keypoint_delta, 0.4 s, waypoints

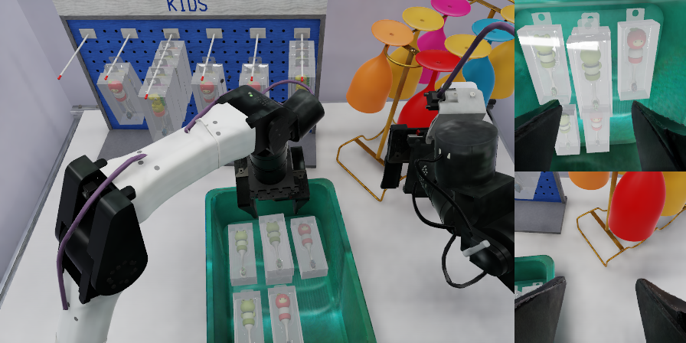R 221 479 425, 2 30 95, 100 0 -2, 66. L 4 613 435, 3 96 27, 100 -5 7, 69. Camera 751, -3 76 65, 100 4 0

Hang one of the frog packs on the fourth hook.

R548486476482535479491535491 L507524500476508493485495484
